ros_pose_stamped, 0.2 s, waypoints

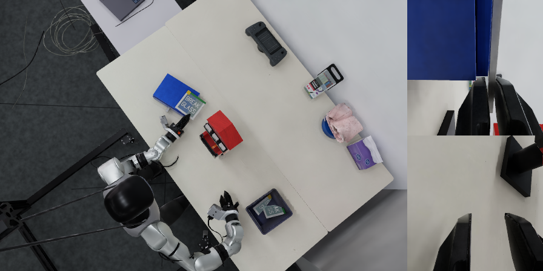R 275 -178 93, 29 77 -58, 73 22 65, 24. L 355 177 71, 97 23 -1, 0 1 100, 5. Camera 229 -99 1504, 9 12 -99, 80 -60 0
right_pose: {position: {x: 0.2749, y: -0.1778, z: 0.0926}, orientation: {x: -0.427, y: -0.778, z: -0.456, w: 0.066}}
right_gripper: {position: 0.0244}
left_pose: {position: {x: 0.3553, y: 0.1772, z: 0.0713}, orientation: {x: 0.437, y: 0.559, z: 0.551, w: 0.439}}
left_gripper: {position: 0.0049}

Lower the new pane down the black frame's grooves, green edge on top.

right_pose: {position: {x: 0.2749, y: -0.1778, z: 0.0927}, orientation: {x: -0.427, y: -0.778, z: -0.455, w: 0.066}}
left_pose: {position: {x: 0.3550, y: 0.1769, z: 0.0827}, orientation: {x: 0.437, y: 0.561, z: 0.550, w: 0.439}}
left_gripper: {position: 0.0000}
